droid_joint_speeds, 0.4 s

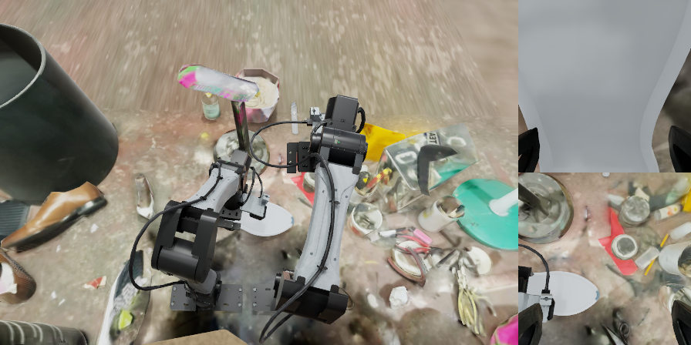R joints -13 76 95 -82 -6 -12, 275 -158 301, 46 1 -89, 1 -100 0, 98. L joints -15 90 54 -55 0 83, 240 49 39, -2 2 -100, -99 13 2, 98. Camera -109 -18 916, 49 -1 -87, 1 -100 2

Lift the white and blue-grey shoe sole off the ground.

[0.00, 0.00, 0.00, 0.00, 0.00, 0.00, 0.00, 0.00, 0.01, -0.03, 0.05, 0.00, 0.00, 0.41]
